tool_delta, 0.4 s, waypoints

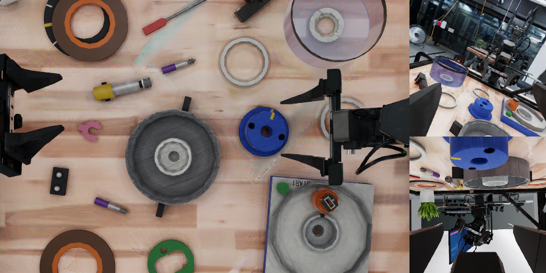R 139 725 14, -94 33 -1, 1 -3 -100, 80. L -215 641 48, 97 -8 21, 16 -41 -90, 80. Camera 856, 0 100 0, 100 0 0

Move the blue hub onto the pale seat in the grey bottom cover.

R572499523483520491500
